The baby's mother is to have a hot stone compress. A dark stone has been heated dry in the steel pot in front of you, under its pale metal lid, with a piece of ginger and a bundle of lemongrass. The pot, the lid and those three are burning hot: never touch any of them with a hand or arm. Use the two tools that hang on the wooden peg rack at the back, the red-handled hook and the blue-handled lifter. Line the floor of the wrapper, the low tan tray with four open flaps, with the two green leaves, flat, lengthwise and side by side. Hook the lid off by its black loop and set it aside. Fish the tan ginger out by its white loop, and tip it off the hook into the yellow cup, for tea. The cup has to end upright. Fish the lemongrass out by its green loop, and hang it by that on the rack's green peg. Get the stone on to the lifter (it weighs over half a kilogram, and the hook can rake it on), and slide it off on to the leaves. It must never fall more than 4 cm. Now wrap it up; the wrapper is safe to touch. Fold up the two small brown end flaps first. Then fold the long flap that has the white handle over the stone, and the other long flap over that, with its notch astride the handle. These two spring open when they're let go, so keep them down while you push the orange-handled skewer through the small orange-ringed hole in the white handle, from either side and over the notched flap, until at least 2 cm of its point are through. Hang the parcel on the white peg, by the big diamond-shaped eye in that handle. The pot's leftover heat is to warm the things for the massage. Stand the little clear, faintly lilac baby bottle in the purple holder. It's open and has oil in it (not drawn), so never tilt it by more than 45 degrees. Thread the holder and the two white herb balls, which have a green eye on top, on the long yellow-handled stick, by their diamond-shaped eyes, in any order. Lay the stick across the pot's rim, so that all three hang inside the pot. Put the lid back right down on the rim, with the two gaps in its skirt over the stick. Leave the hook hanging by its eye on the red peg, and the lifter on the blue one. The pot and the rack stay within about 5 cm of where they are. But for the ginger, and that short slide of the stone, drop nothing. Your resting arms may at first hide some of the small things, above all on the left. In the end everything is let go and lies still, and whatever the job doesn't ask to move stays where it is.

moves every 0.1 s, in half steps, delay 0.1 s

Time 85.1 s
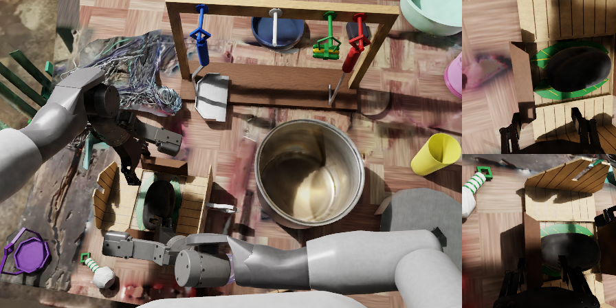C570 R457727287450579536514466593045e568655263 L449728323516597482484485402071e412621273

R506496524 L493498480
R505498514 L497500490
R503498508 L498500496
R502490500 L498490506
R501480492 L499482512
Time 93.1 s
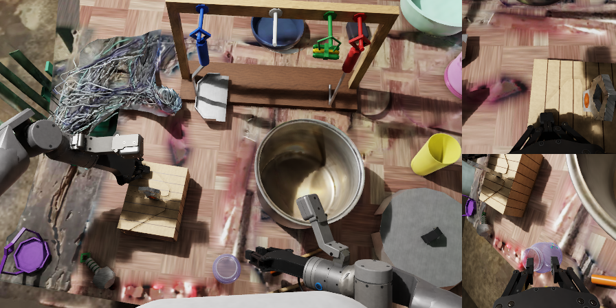C570 R514716274432567531573564523024e625637225 L455724321564577502501501400000e397624257

R551522484459562493500 L499506492
R539524489459564491500 L499506492
R529524492461564489500 L499506492
R516522495461562489500 L499506492
R510522497459562487500e444570478 L499506492
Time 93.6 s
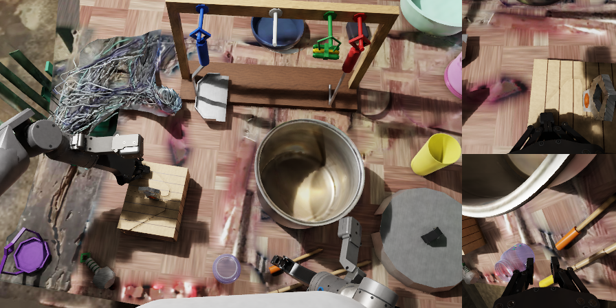C570 R527725270461586533573551454024e623640218 L455724321564577502501501400000e397624257

R502520504461558487500e431578489 L499506492
R496520504459556487500 L499506492
R493514509465546489500 L499506492
R489508517473536490500 L499506492
R493506513481526493500 L499506492
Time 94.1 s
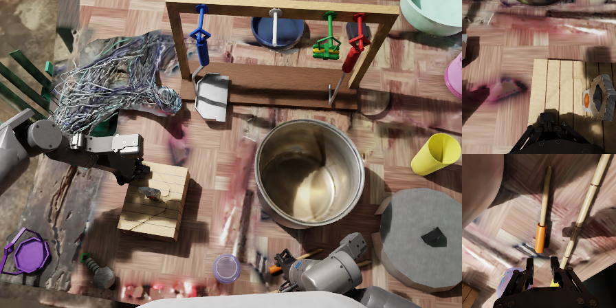C570 R529731267485598511546517413024e608656219 L455724321564577502501501400000e397624257

R491502515490518497500e487506547 L499506492
R495500508494510498500e501496540 L499506492
R501496516 L499506492
R499496508 L499506492
R498496506 L500506494
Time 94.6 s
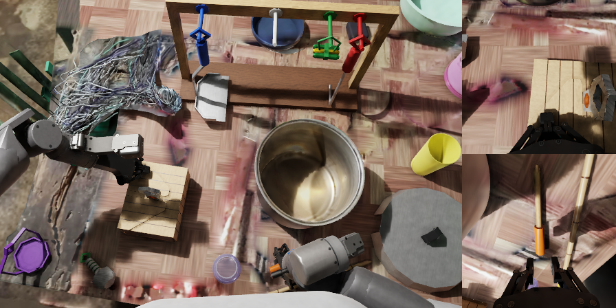C570 R529732268489599504537508407024e604658225 L455724321564577502501501400000e397624257

R498496504 L500506494
R498496504 L500506494
R498496504 L500506494
R496496504 L500506494
R496496504 L500506494
R498498504 L500506494
R498498504 L499506492
R496498504 L499506492
R496496504 L500506494
R494518504 L500506494
R492540505 L499506492
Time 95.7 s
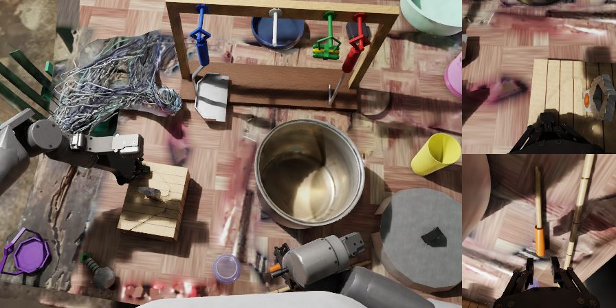C570 R529733269489599505537509407024e604658226 L455724321564577502501501400000e397624257

R492542501500500500500 L499506492
R492532499e499498516 L500506494
R492524501e504496522 L499506492
R501520510 L499506492
R500510506 L500506494
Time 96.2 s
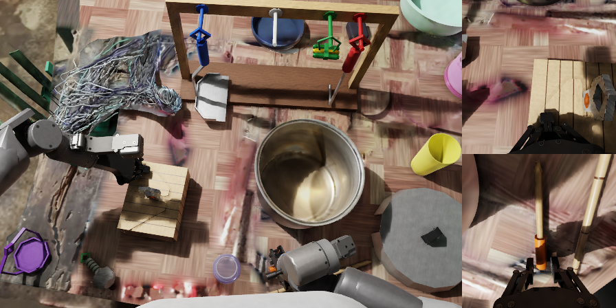C570 R528742269489599505537509407024e602659227 L455724321564577502501502400000e397624257

R496502504 L499506492
R494498504 L499506492
R494498502 L500506494
R496498504 L499506492
R496498504 L499506492
R496498504 L500506494
R496498504 L499506492
R496498504 L499506492
R496498504 L500506494
L499506492
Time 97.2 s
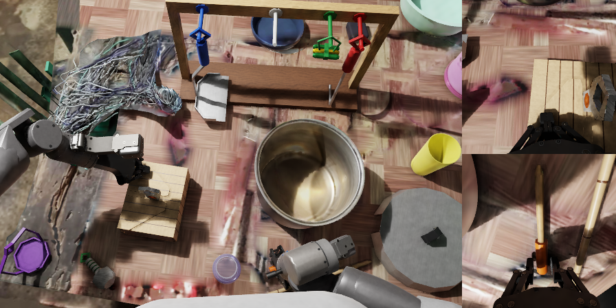C570 R527742269489599505537509408024e602659227 L455724321564577502501502400000e397624257

L499506492
L499506492
L499506492
R500500498 L499506492
R500502498 L499506492
L499506492
L499506492
L499506492
L500506494
L500506494
L500506494
L500506494
L500506494
L500506494
L500506494
L500506494
L500506494
L500506494
R500500500500500500476 L500506494
R500500500500500500476 L500506494
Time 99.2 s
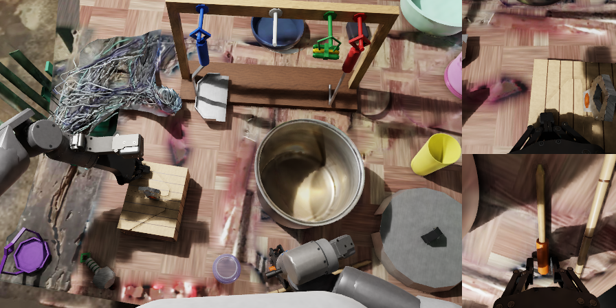C570 R527743269489599505537509407019e602659227 L455724321564577502501502400000e397624257

R500500500500500500486 L499506492
R500500500500500500486 L499506492
R500500500500500500486 L500506494
R500472498502498502490 L500506494
R500444498504498504490 L500506494
R471414488517486515490 L499506492
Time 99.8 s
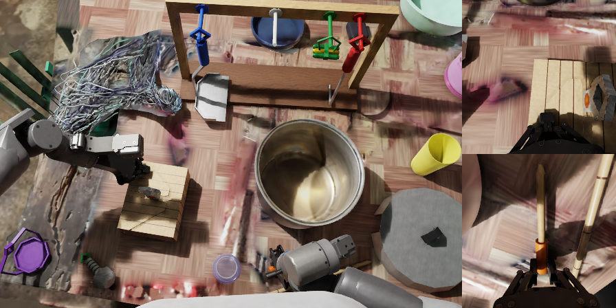C570 R527739269488599506537510408015e603659228 L455724321564577502501502400000e397624257

R440398478530474526490 L499506492
R399412465522462528490e513490507 L500506494
R375430469512456523490e475512538 L500506494
R359448494512452521490 L500506494
R354462501511450517490 L499506492
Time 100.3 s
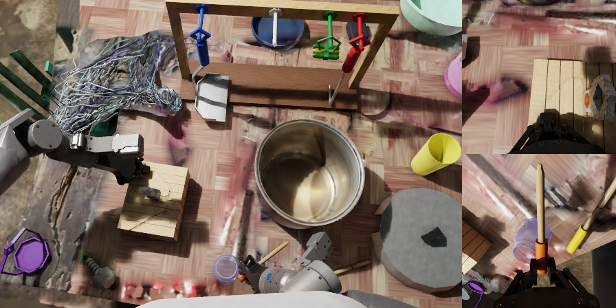C570 R501718263462591514560536429015e601658232 L455724321564577502501502400000e397624257

R354484507513450511490 L499506492
R350494511517450509490 L500506494
R357512517518450503490 L500506494
R359522522520448499490 L499506492
R394526536516454495490 L499506492
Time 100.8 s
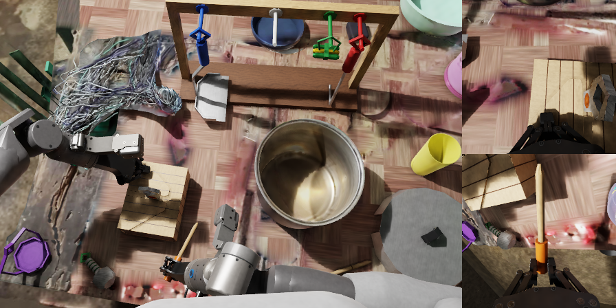C570 R467717264452588506581547464015e579663246 L455724321564577502501502400000e397624257

R425526544510460493490 L500506494
R457522549504480496490e446472552 L500506494
R473516544e468478534 L499506492
R492510529 L499506492
R499502508 L500506494
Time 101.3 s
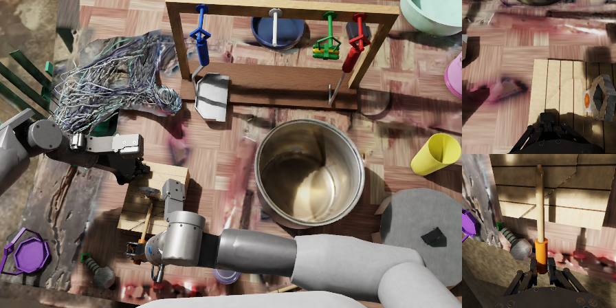C570 R451723273454589499588546485015e562659258 L455724321564577502501502400000e397624257

L500506494
L499506492
L499506492
L500506494
L500506494
L499506492
L499506492
L500506494
L500506494
L499506492
L499506492
R500502504500498500490 L500506494
R501504508 L500506494
R503504516 L499506492
R504500522 L499506492
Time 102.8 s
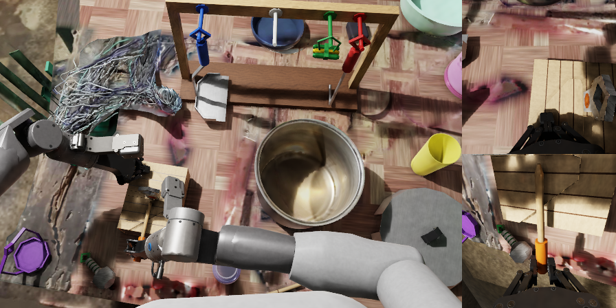C570 R451723274454589499588546486015e561658259 L455724321564577502501502400000e397624257

R504500526 L499506492
R504500526 L499506492
R504500534 L500506494
R507500544 L499506492
R508500554 L499506492
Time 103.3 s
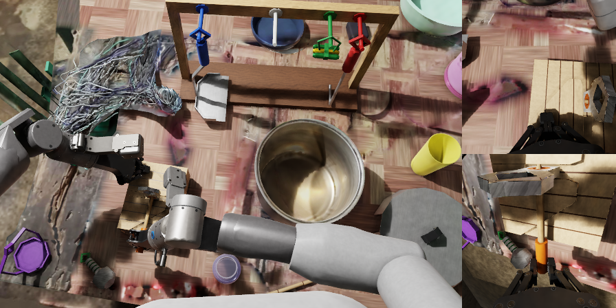C570 R452723280454589499588546487015e561657261 L455724321564577502501502400000e397624257

R508500552 L500506494
R508498548 L499506492
R505498540 L499506492
R502500524e492502499 L499506492
R499500510e493506492 L499506492
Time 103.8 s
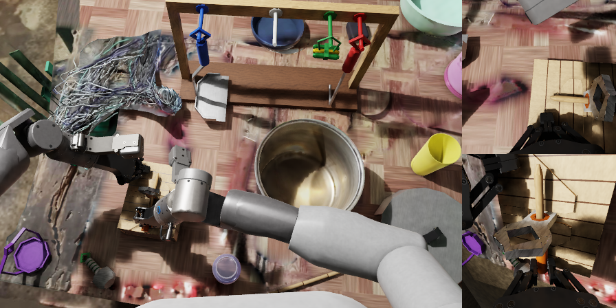C570 R455723292454589499588546487014e560654264 L455724321564577502501502400000e397624257

L500506494
L500506494
L499506492
L499506492
L500506494
L500506494
L499506492
L499506492
L500506494
L500506494
L499506492
R502496500500500500514 L499506492498502500540
R504492500500500500513 L499506492498502500540
R514474501500500500511 L478492496498500502540
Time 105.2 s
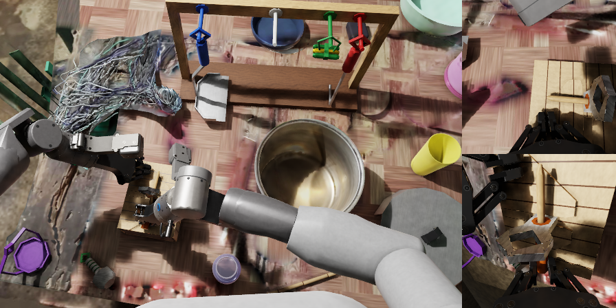C570 R454723292454589499588546486020e561655264 L455724322564576503501502400014e397623257

R526458502 L459482491496502502540
R528460504524492496500 L448474500502490500529
R530470504546484493500 L451466514510476497516
R543484483550476492500 L457464489518454495505
R556492476552472494500 L463464467523438492500
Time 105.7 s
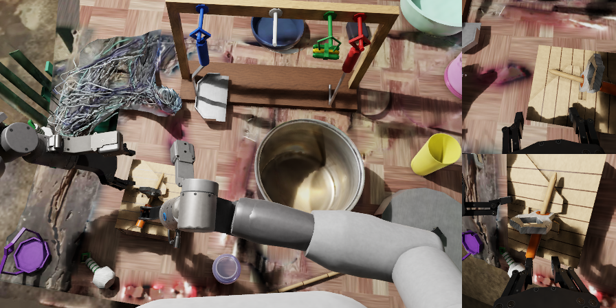C570 R460715292456589515590544503026e569654264 L445719322564576514514506401065e391619249

R568500465550468496500 L481470429517432489500
R571502455546464497500 L500470416515430487500
R577504450544462499500 L526476416509430485500
R580506448544462501500 L544480423503428482500
R588510443542460501500 L560484443503432480500
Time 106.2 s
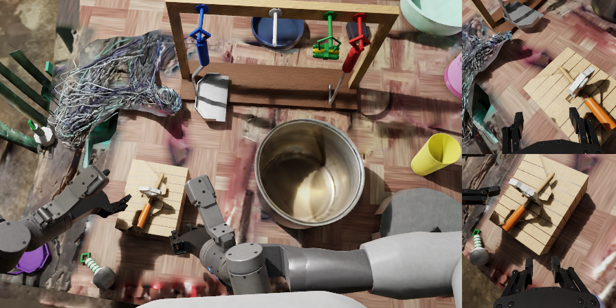C570 R477713284449576540582530548026e591650261 L442711308544565563573516433065e380611224

R590512439540458503500 L567490455500434478500
R596520439538460505500 L564496473499448480500
R602526436538462505500e590450445 L557500484499458482500e522572530
R594532443533466506500e570460447 L538498497501470488500e519560519
R584538448524472504500 L530500496501480490500
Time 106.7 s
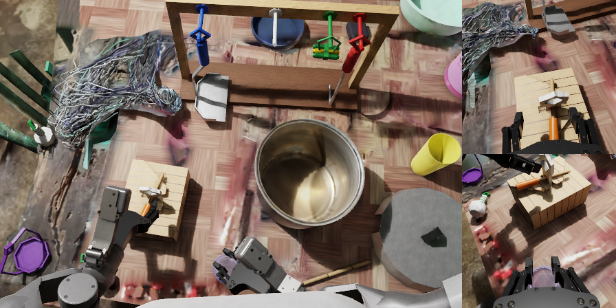C570 R498715270428554543556508583026e613639253 L455709301516559579597503478065e383621228

R557528464516480503500 L510500501502490496500
R540524475508488501500 L506500502
R519512489504494502500 L498498504
R512508495 L498498504
R504500498 L498498504
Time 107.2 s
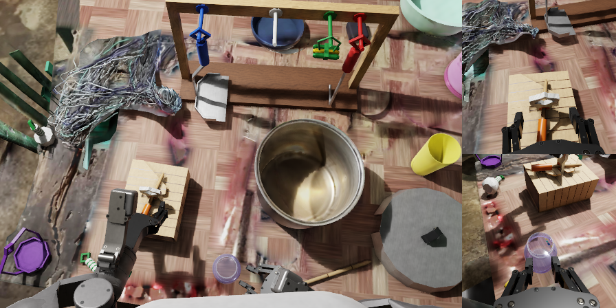C570 R508720263421547539544500590026e619635248 L457709300513559580599501484065e385626230

L498498504
hold
hold
hold
hold
hold
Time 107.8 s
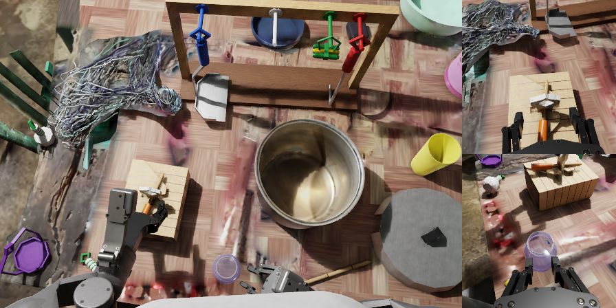C570 R508720263421547539544500590026e620634248 L457709301513558580599501484065e385626230

hold
R500500500500500500533 L503512518
R500500500500500500533 L507524536498498500500
R500500500500500500522 L509522539
R500500500500500500505 L507516536
L503508520
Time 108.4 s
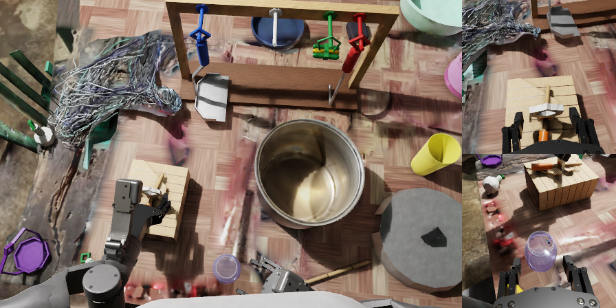C570 R508720263421547539544500590059e620634248 L458714306511559580599500486065e387629233

L501500508
hold
hold
L502498502500502500460
L502498502500502500460
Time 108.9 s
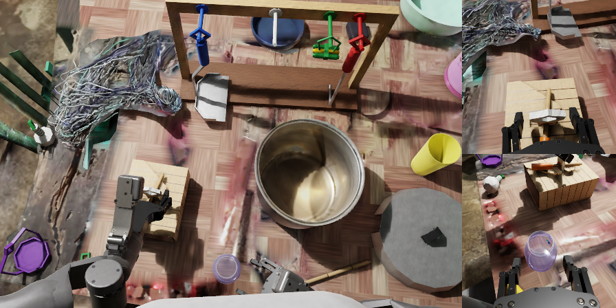C570 R508720263421547539544500590059e620634248 L458714308512559580599500485060e388630234

L498500502500500500460
L498500500500500500460
L500500500500500500460
L500500500500500500460
L498482504
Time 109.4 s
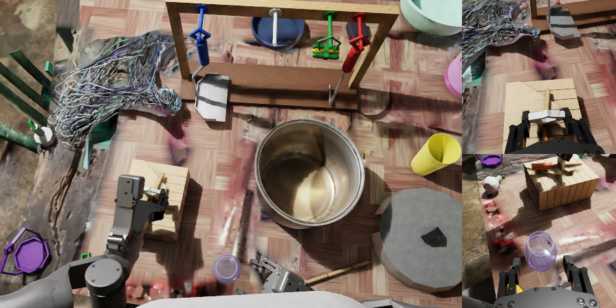C570 R508720263421547539544500590059e620634248 L459714308512559580599500485046e387629234

L498464506
L505444518506502500490
L512432531510502497490
L532426548510502499490
L547422563510502501490
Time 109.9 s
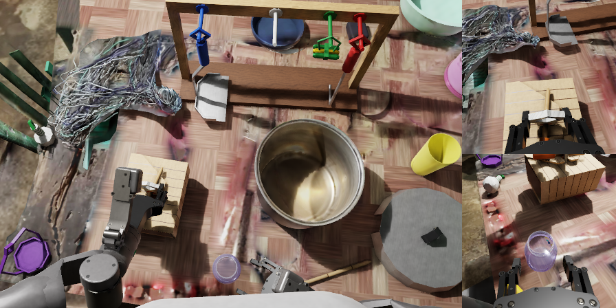C570 R508720263421547539544500590059e620634248 L459705310511560579599502485046e387627235

L566416573510506499490
L570418575508506499490
L570418573504504500490
L571418571502504500490e538522557
L573416571502506498490e542520557
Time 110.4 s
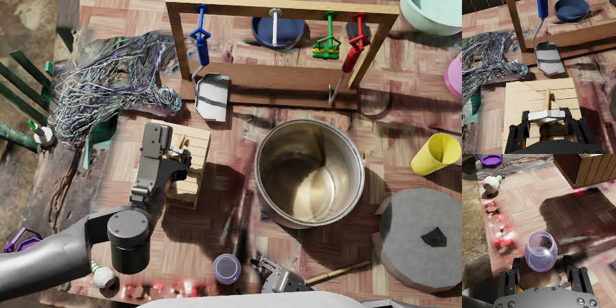C570 R508720263421547539544500590059e620634248 L476690326514560579598504480046e394630248

L573416567502504496490
L573418565502504496490
L577420565500506496490
L581428564
L585432564504504498490
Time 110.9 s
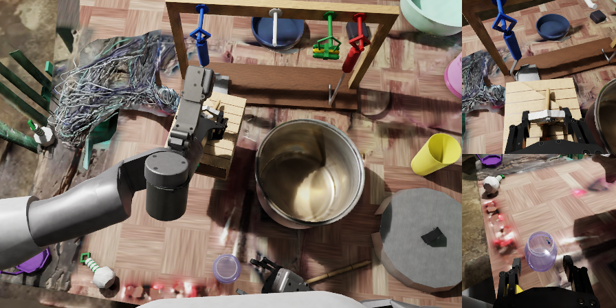C570 R508720263421547539544500590059e620634248 L493676338518564575597501476046e406633262

L589450562504504500490
L589462564506502502490
L581478566508498505490
L575490565511498507490
L555496560510496505490
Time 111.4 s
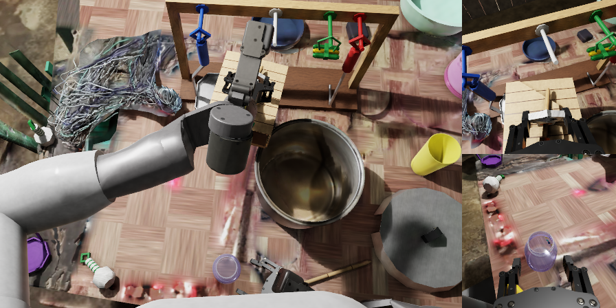C570 R508720263421547539544500590059e620634248 L514670353517562576597504475046e427632276

L540494557508492503490
L523490546504492502490
L519486535504492500490
L510486521e522502502
L505484512
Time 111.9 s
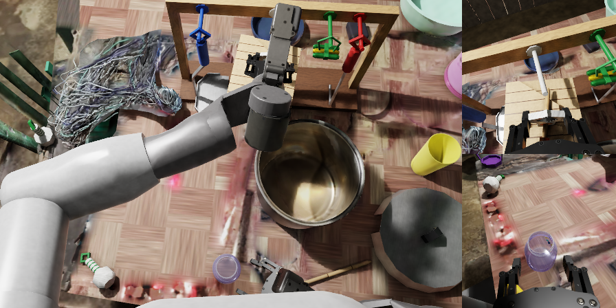C570 R508720263421547539544500590059e620634248 L522671363511560579598507481046e441631280

L500488506
L500488504
L502488504
L502488504
L502488504
L502488504
L500488504
L500490504
L500492502
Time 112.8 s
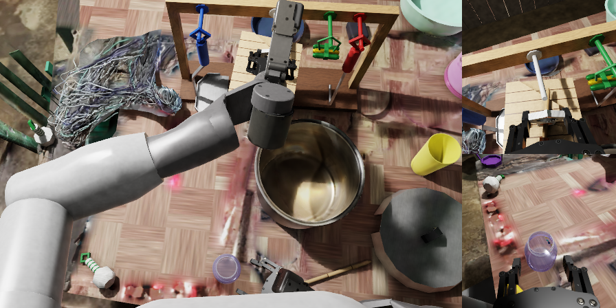C570 R508720263421547539544500590059e620634248 L522670364511560579598507481046e442632280

L500492502
L500492502
L500494502
L500494502
L500494502
L500494502
L500494502
L500496502
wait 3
L500498506
L503496512
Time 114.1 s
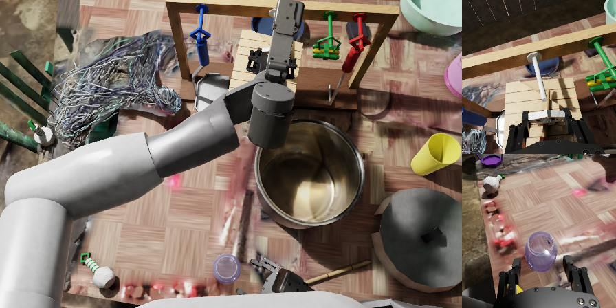C570 R508720263421547539544500590059e620634248 L522670364511559580598507481046e442631280

L505494516500502500490
L507494516
L504498524
L504502532
L503504538
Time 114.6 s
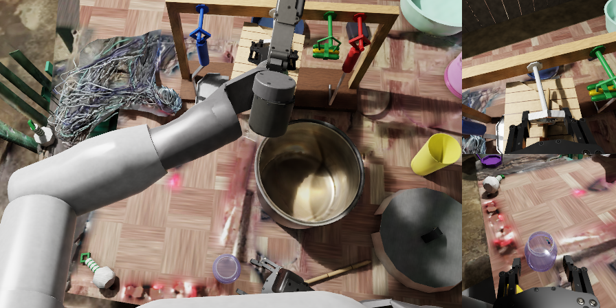C570 R508720263421547539544500590059e620634248 L523669369512559580598507481046e444630281

L503506540
L501510538
L500512534
L499512520498500498490
L501510508
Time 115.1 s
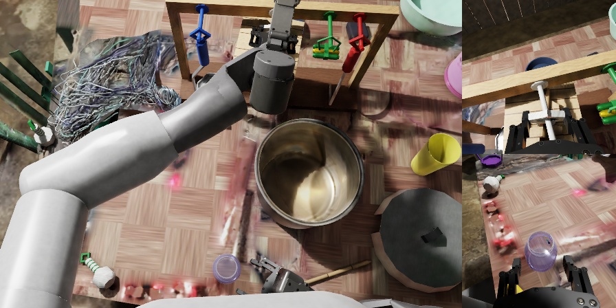C570 R508720263421547539544500590059e620634248 L523670378512559580598506481046e449627283

L502510502498500496490
L502512500
L502510498
L500510496
L500506498
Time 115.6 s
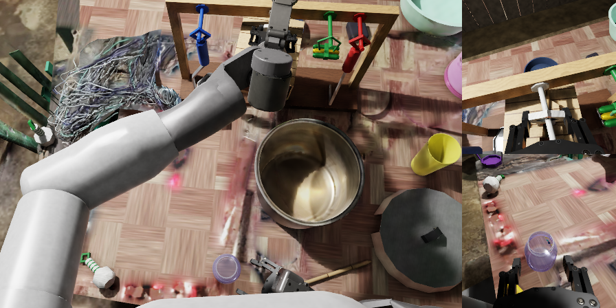C570 R508720263421547539544500590059e620634248 L524671379513559580598505481046e449628283

L500506498
L500506498
L500506498
L500506498
L500506498
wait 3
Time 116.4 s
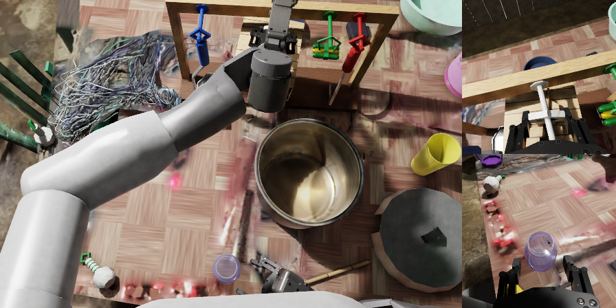C570 R508720263421547539544500590059e620634248 L524672379513559579598504481046e449628282

hold
hold
L500500500500500498517
L500500500500500498517
L500500500500500500514
L498506498
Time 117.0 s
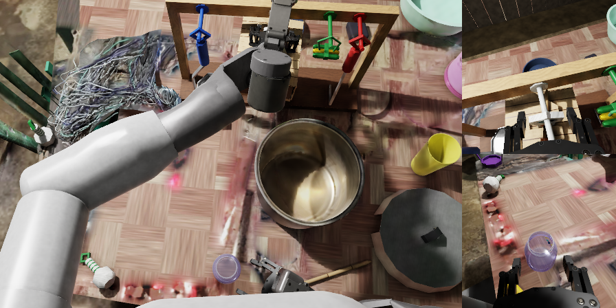C570 R508720263421547539544500590059e620634248 L524671379514559580598503481061e449628282

L498506498
L498506498
L498506498
L498496476
L497484454
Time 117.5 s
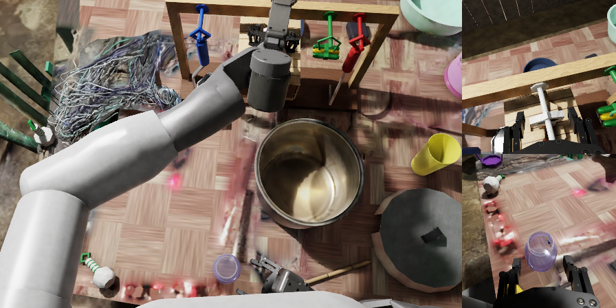C570 R508720263421547539544500590059e620634248 L524671378513559580598504481061e447628282

L485484435502504500500
L472490426504508500500
L443506408504512500500
L420518396506516500500
L398534399508516501500
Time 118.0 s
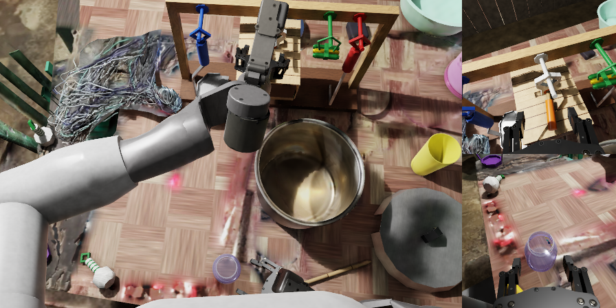C570 R508720263421547539544500590059e620634248 L515667360518555581597505475061e430631276

L393540406506518502500e361514404
L385546412504516502500e368502389
L380546417504512500500
L376546421502510500500
L378548421500510500500
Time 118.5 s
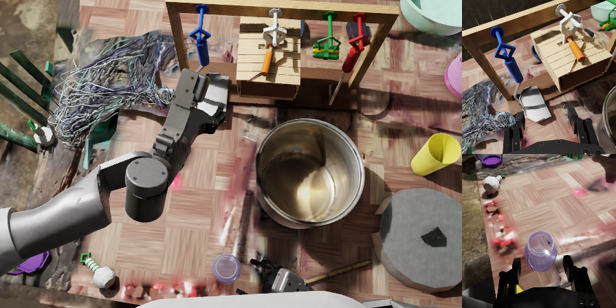C570 R508720263421547539544500590059e620634248 L487675340530549582592508462061e397629252

L376546423500508498500
L374544421500506498500
L372542421498504500500
L372540419496502498500
L372538417
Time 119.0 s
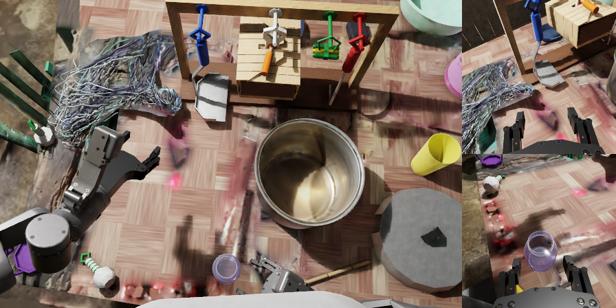C570 R508720263421547539544500590059e620634248 L456683321538546581589506455061e380611223

L372538417494500500500
L375536415492500499500
L373534415492498501500
L375536411490496503500
L379536409490496503500e509450489
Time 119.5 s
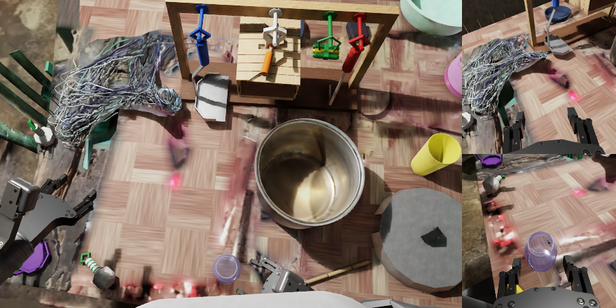C570 R508720263421547539544500590059e620634248 L426690301539547579589502454061e380593207

L383542406488494503500e506462504
L385550404486494505500
L391558404486494505500
L394564401484492507500
L409576406484492507500
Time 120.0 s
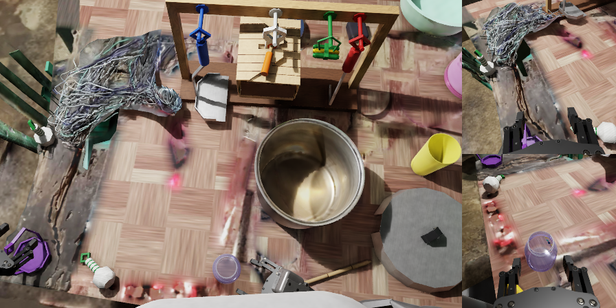C570 R508720263421547539544500590059e620634248 L397701279534555576591501459061e381588207

L421582412486492505500
L442582424488494503500
L455576435488496503500
L473556454492496503500
L483540465494498502500
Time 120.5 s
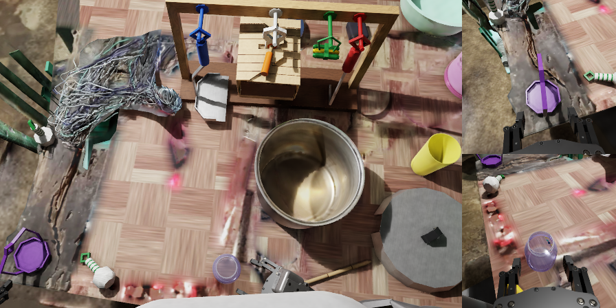C570 R508720263421547539544500590059e620634248 L381719261528563573593500464061e379598211

L493522480
L497508490
L500502496
L502502496
L502502496
L502502496
L502502496
L502502496
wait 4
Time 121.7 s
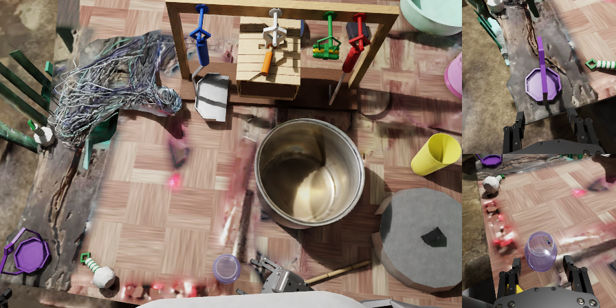C570 R508720263421547539544500590059e620634248 L379723258527564572594500465061e379602212

L505514512500500498463
L512528523500500498463
L514530529500500500474
L508524531500500500492
L506516528
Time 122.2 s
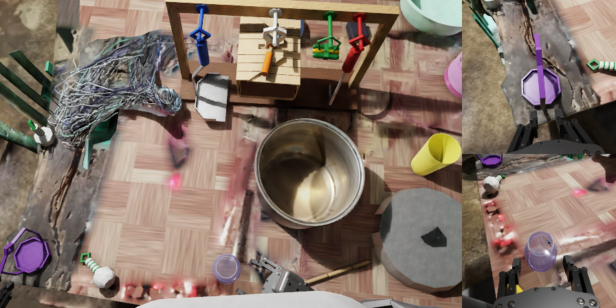C570 R508720263421547539544500590059e620634248 L382728261527565571594499465026e379606214

L504512524
L501506514
L499500510
L496498506
L496498506
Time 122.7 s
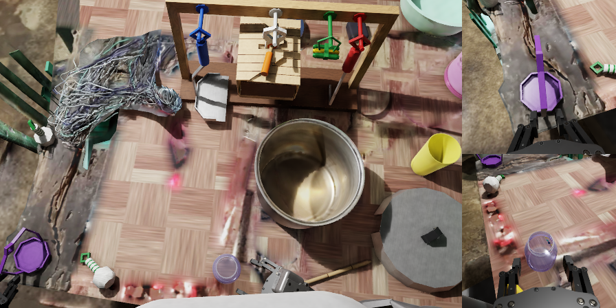C570 R508720263421547539544500590059e620634248 L383731264527565571594499465025e379608215

L496498506
L498498504
L498498504
L498498506
L498498504
L498498504
L498498504
L498498504
L498498504
L498498504502500500475
L498498504502500500475
L500500502500500500486
L502500500500500500494
L500500500500500500494
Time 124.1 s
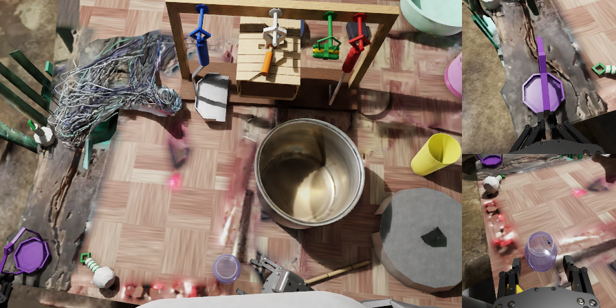C570 R508720263421547539544500590059e620634248 L382730265527564572594499465007e379607214

L500500500500500500494
L502480500
L502460500498502500494
L517440511490506505494
L538430519485510509494
L577444538492508507494
L608466546496506502494
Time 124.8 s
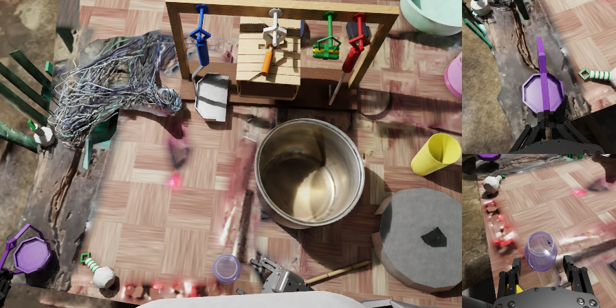C570 R508720263421547539544500590059e620634248 L388720266528571564592500460007e379595210

L631488540498506498494
L627498535502506498494
L634508522502506496494
L634510516
L635508508502504496494
